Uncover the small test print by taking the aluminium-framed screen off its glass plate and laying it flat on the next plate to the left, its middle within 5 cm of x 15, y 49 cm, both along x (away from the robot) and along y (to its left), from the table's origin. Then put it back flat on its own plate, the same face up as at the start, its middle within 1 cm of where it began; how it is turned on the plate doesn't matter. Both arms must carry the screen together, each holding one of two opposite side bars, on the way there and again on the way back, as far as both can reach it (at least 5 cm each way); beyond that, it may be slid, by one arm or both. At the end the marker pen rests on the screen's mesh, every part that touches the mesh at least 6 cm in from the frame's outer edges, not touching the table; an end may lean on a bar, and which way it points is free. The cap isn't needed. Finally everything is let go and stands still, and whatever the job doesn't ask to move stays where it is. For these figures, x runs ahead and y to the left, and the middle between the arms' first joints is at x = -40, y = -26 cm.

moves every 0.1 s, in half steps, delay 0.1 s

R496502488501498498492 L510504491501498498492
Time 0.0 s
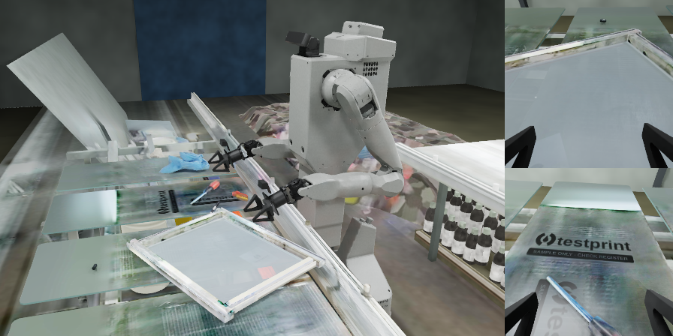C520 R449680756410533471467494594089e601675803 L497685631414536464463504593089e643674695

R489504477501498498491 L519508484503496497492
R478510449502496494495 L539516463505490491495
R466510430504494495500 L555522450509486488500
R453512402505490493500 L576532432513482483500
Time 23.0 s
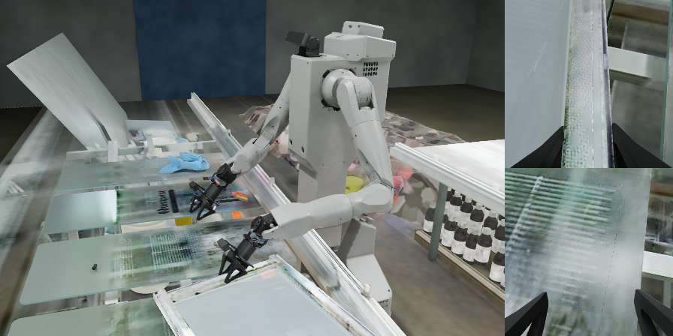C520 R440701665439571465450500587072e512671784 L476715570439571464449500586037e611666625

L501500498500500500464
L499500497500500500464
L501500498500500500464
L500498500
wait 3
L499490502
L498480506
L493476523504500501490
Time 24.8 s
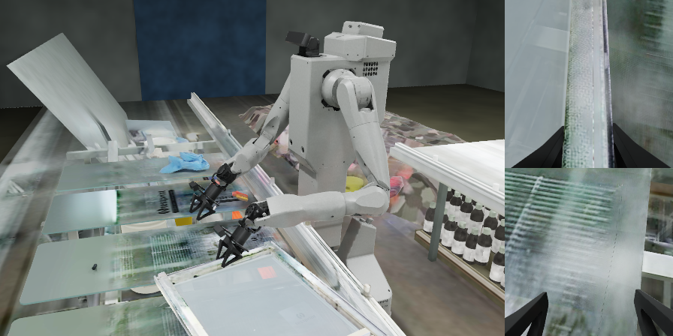C520 R440701665439571465450500587072e512671784 L471714597441573466450500587037e610671634

L463476576500502506490e482508513
L468482552500504506490
L475490533498502506490
L479500522
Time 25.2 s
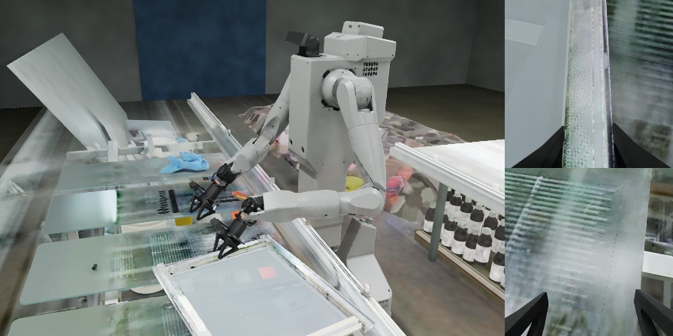C520 R440701665439571465450500587072e512671784 L467715608441573466451500587037e608673637

L483504517e491498495
L487502512e495496490
L493500508
L495500507
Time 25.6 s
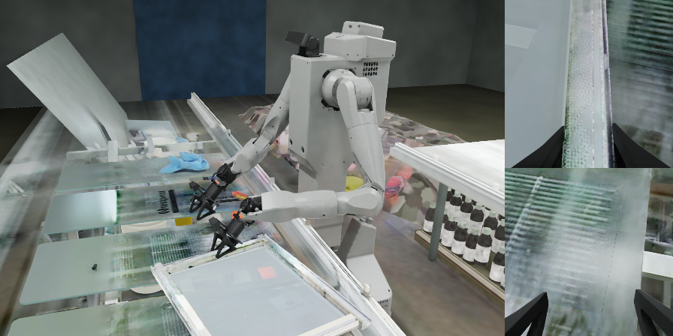C520 R440701665439571465450500587072e512671784 L465715609439571465450501587037e607673636

L495498509
L495498509
L495498509
L495498507
L495500507
L496500505
L497500503
L499500504
L499500504
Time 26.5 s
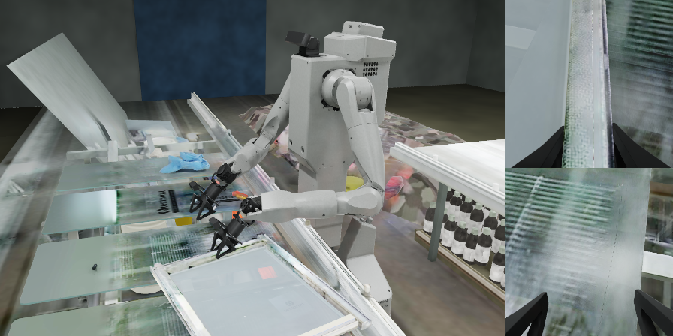C520 R440701665439571465450500587072e512671784 L465715609439571465450501587037e607673636

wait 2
L501500503500500500537
L499500502500500500537
L502500501499500497532
L505500491495498496512
L505502493
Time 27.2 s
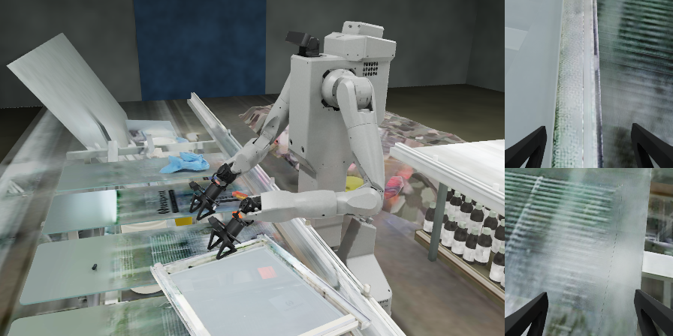C520 R440701665439571465450500587072e512671784 L464715610438571466451499587071e606673636

L506502496
L505502498
L503490499
L501474498
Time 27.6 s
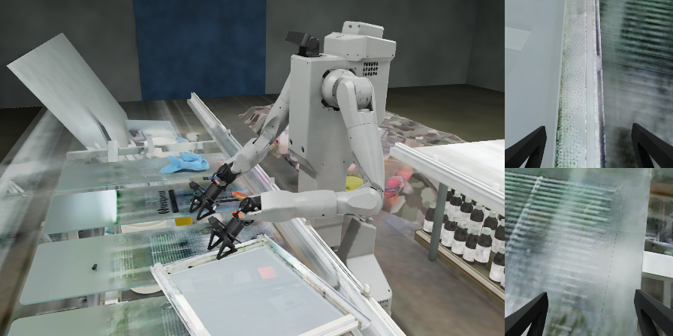C520 R440701665439571465450500587072e512671784 L464715610438571466451500587071e606673636

L501450496
Re521510491 L503432491
Re525512490 L521440467e521478461
R507504498 L536460449e538466444
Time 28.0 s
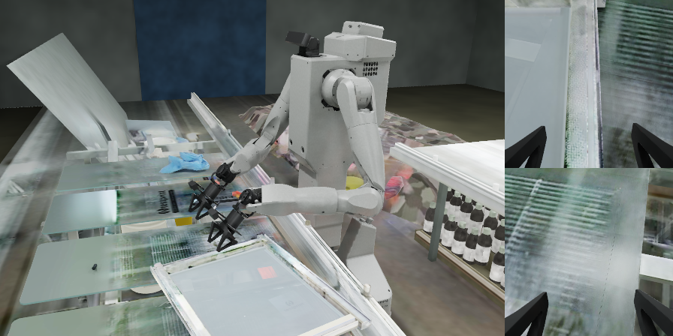C520 R439701665438570465451499587072e513672784 L465705610438571466452499588071e607672634

R510508497 L563484410
R497500503 L581500387
R492496504e523510489 L591510382
R497498503e526512486 L595514384
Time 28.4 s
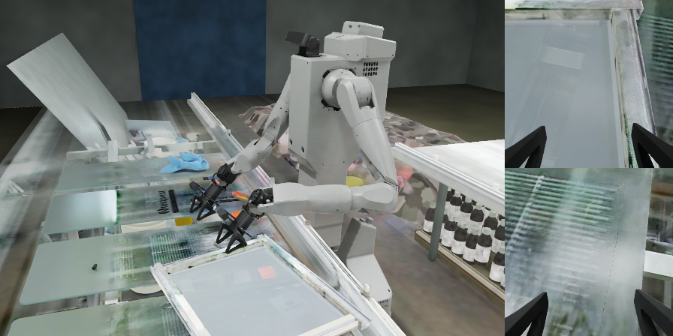C520 R439701665439571465450500587072e515673783 L478700591437570466452499588071e619662622

R509506488 L595514382e579426438
R515508476 L594514379e572424444
R507498458 L595510377
R505498446e526506435 L596510376
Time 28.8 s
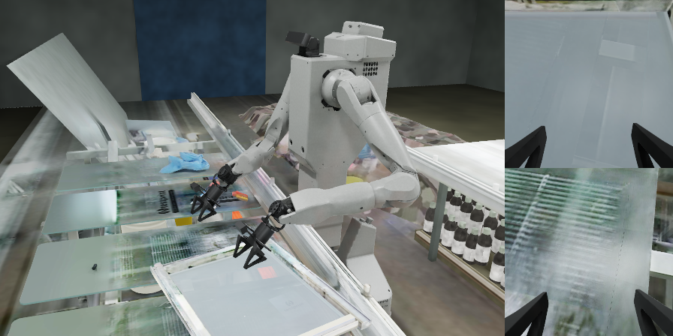C520 R442703661440572465450500586072e518674777 L494701568437570466452499588071e633649612

R512496421e535506411 L593514381
R524496402 L593514383
R531500388 L593512381
R527500386 L594510379e529460485
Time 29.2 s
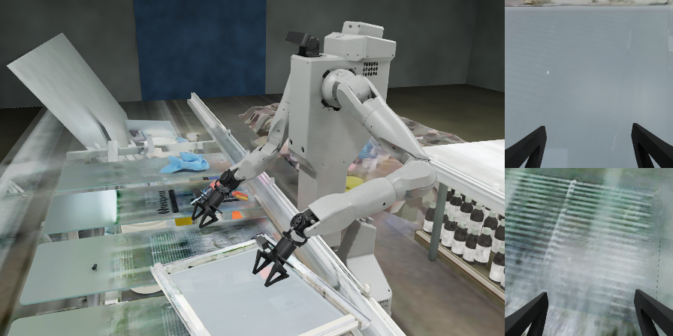C520 R448704644440572465449500586072e522673762 L511702545437570467452499588071e641638606

R517492387e526474386 L594510379e521468489
R515486386e526468386 L593512381
R524494385 L591512387
R519494426e503472435 L559506428e502480488
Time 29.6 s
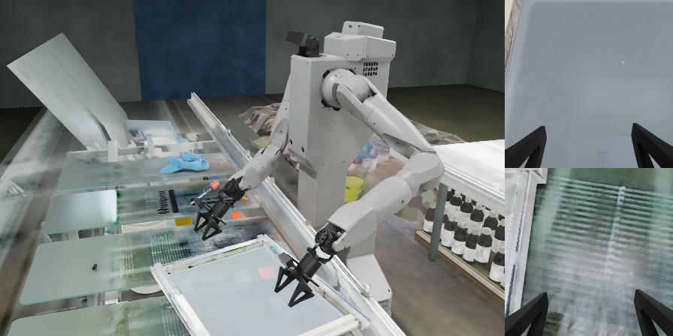C520 R452705623439572466451500587072e525669745 L528704523438571467452498588071e645631603

R504488472e486484480 L523496468e501496498
R485494505e476494508 L496496500e499502502
R483502477 L527502461
R488502474e487478472 L531502456e497488490
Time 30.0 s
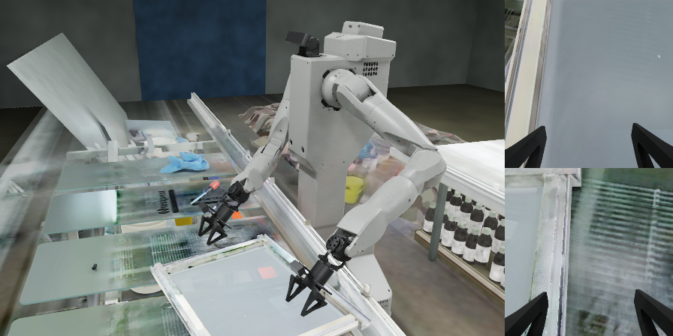C520 R453705618439572465451500587072e523665738 L531704518437571468453498588071e645629601

R500492477e485484484 L527500463e498492493
R508484462 L523494462
R492492476e489482479 L517496472e496492492
R492494486e482486491 L516496474e498494495
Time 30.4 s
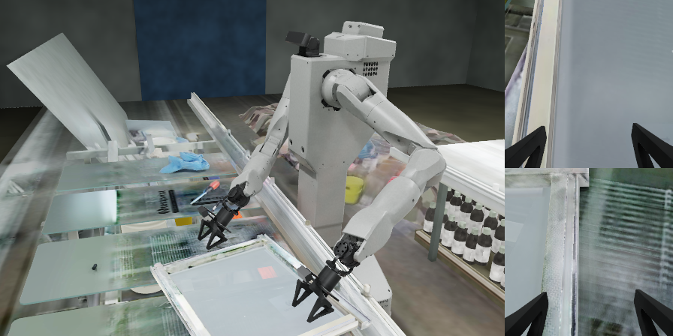C520 R455705612440572465450500587072e521661734 L538705510439572467451499587071e644628600

R500492470 L522498463
R492494480e491482479 L518496470e494494493
R494496481 L523496462
R499490485e489488489 L510496480e497496497
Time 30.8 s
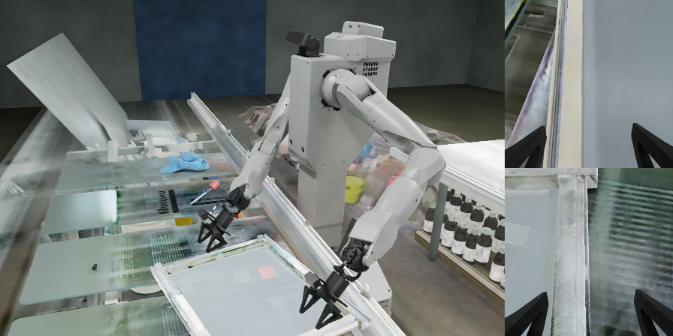C520 R456705608440572465450500587072e519658731 L541705506439571466451499587071e643627599

R497492484 L509496482
R496494488 L510498485
R491494495 L506498489
R494494498 L501498496
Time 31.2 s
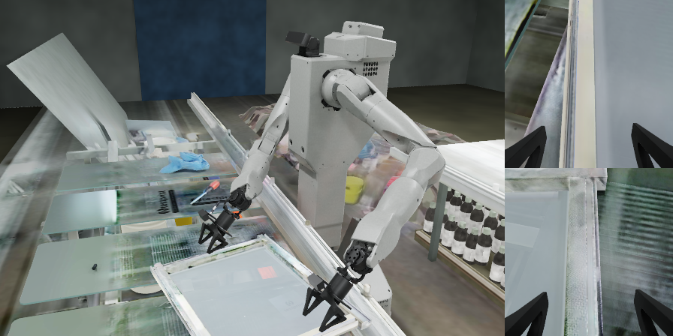C520 R456705606440572465450500587072e517657729 L543704503439571466451500587071e643626599

R494494498
R494494498
R494494498
hold
hold
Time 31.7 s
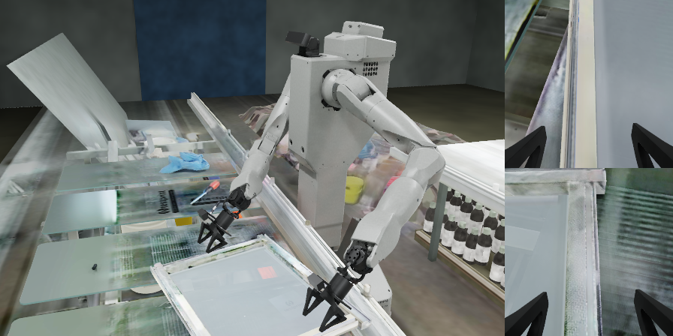C520 R456704606439571465450500587072e517656729 L542704503438571466451500587071e643626598

hold
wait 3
R500508500 L506506496
R503516499501498498500 L510510491
R503512499e491496501 L509508493e497506501
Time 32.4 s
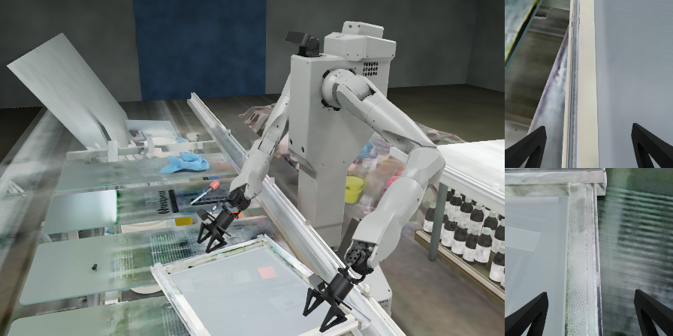C520 R455705606439571465450500587072e517656728 L543705502438571466451500587071e642626598

R505522498 L504522495500498500500
R501516498e487492500 L501518498e492512504
R497524501 L503530499
R498526499 L503536499
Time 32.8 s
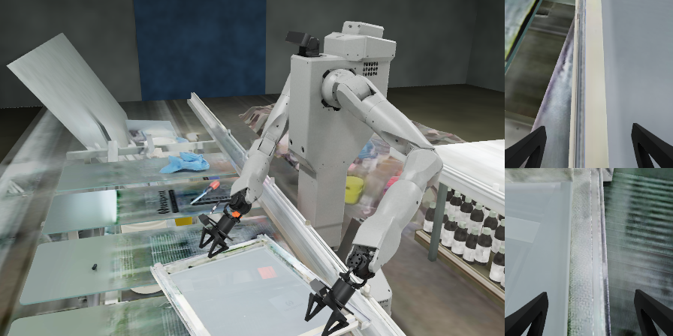C520 R458709605441572464449501586072e517656728 L544708501439571465451500587071e641628599

R496518500e493494497 L501526498e488516504
R502520501 L496520500
R501514498 L496518499
R497512497 L494518498
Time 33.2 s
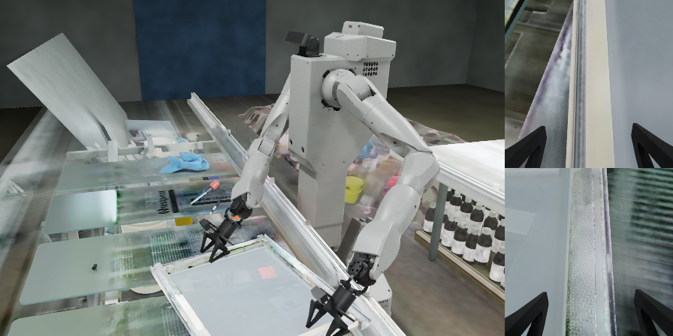C520 R458714605440572465449501586072e516655727 L545714501439571465451501587071e639631599

R499508497500500500460 L496510500501498503460
R501502498500498500460 L497506501501498503460
R500498500499500502460 L499502502500500500460
R500498500499500502463 L500502500500500500462
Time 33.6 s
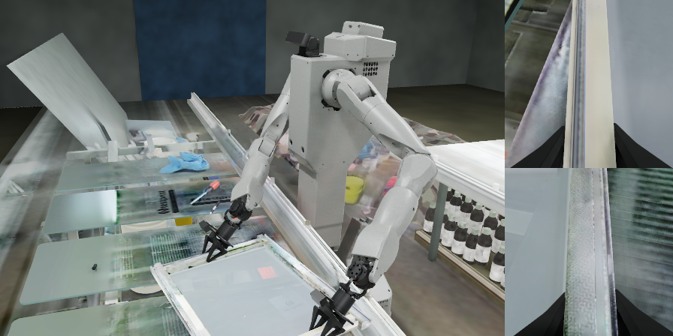C520 R458715605441572464449501586037e517654726 L544715501439571465451500587036e637632600

R500500500502500501464 L500500500500500500465
R500500500502500501464 L500500500500498500465
L500500500500500500465
R498488499 L500492500
R498480499 L498482499
R496468500 L498470499
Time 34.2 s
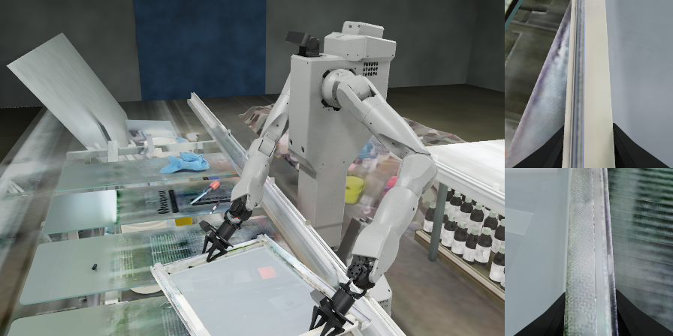C520 R458715605441573465449500586037e516654727 L545715501439571465451500587036e638632600

R492454499 L494456498
R489450496 L491450495
R486450493 L486448491
R486460493496500505490e482492504 L485460488
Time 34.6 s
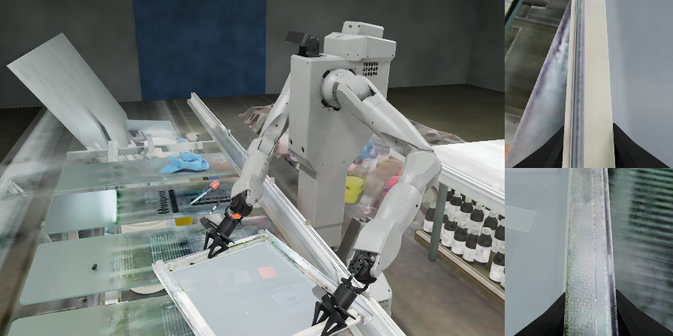C520 R459711606442574466449500586037e515655728 L546712503440573466450499587036e641629599

R485468494496500505490e484492503 L487470489
R485474494496500505490 L486476491
R488478493 L488478491
R488478491 L489478489
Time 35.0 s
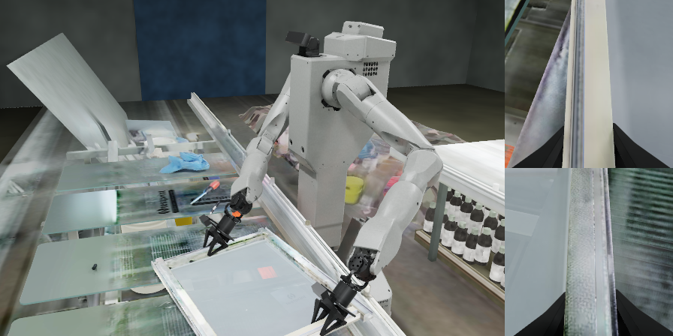C520 R458710606442574466449499586037e514654728 L546710503440573467450499587036e641628599

R488478491 L489478489
R490480492 L491480490
R491486495 L493484491
R494492498 L496490494
L499496497
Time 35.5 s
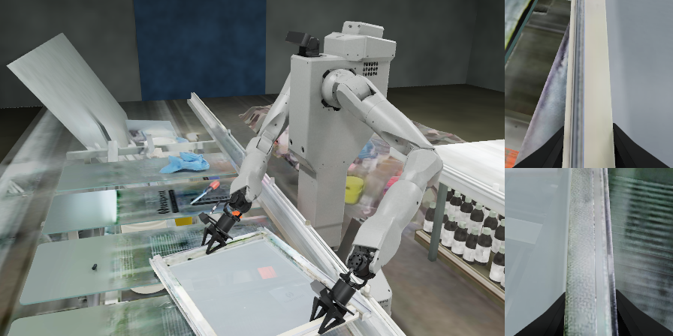C520 R457707605440572465449500586037e513654728 L544708502439572466451500587036e641628599

hold
hold
R498500510 L497500509
R494502521 L491500518
R487504546 L481504540
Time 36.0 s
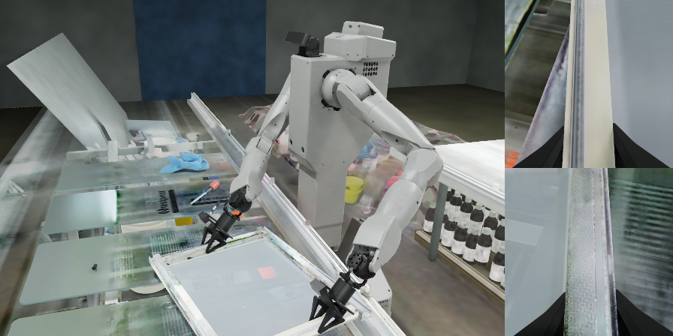C520 R457706605440572465449500586037e513654730 L544707502439571466451500587036e642628599

R481510568501502498490 L475508561
R481514578 L473512571
R483516579501502496490 L473512571503502499490
R483514579e505538568 L473510567
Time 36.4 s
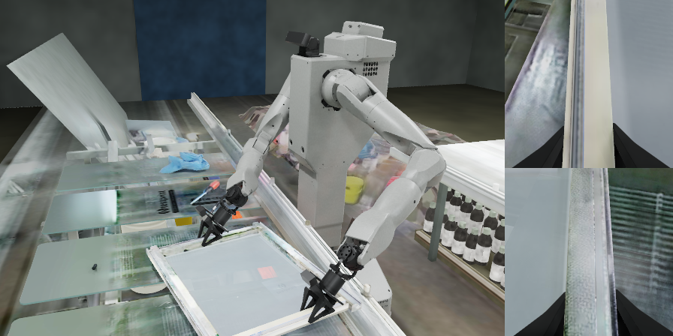C520 R452706619439571465450499587037e509660742 L537707515439571466452500588036e645629602

R481512578501504496490e514538565 L472504564500502500490
R484514577 L472502564
R487516576 L473506567500502500490e512526526
R491514552 L483508545e508524520
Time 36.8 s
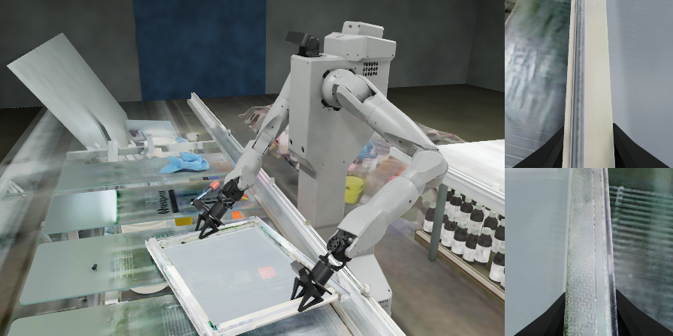C520 R447706633438571466452500587037e510665754 L531707527438572467453500588036e648631604

R489510553501502498490e527526538 L479504544502502501490
R486506561501504498490e536532541 L472500552
R487510576 L467500565500504500490
R492518557 L480506548
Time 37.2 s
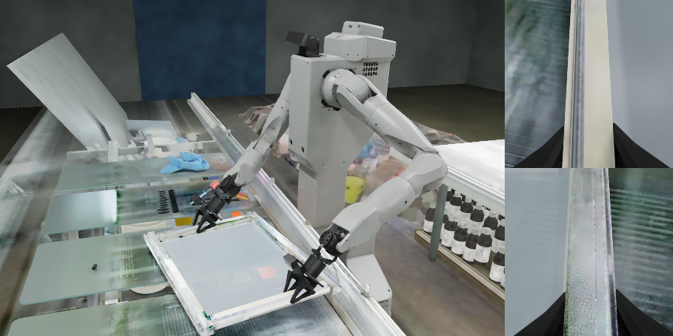C520 R444705643438571467452500588037e513669762 L526707536438571468454500589036e649634607

R490514556501502496490e530522535 L479508550
R484508565501504496490e538526536 L473502556
R487510576500506496490 L467502567500504500490
R492516555 L479504545
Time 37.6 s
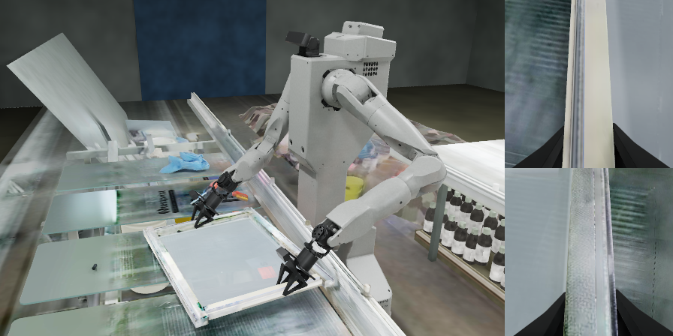C520 R441705652438571467453500588037e517672769 L522707545437571469455499589036e649637609

R490512554 L476504547e497528520
R484504560e531518531 L473500550e495532524
R483502558e537518527 L471498549
R497518544499504497490 L480508537500502500490
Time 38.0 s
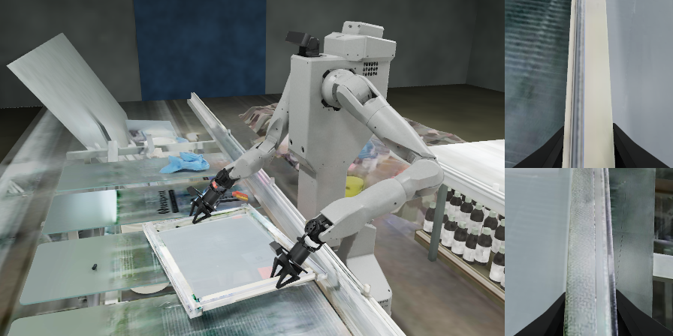C520 R436705665437571468454500589037e519675777 L516707556437571470456499590036e648641612

R505528534 L488516527
R502520524 L490512520
R499520515e522508499 L493516512
R499524508e525510490 L493518506
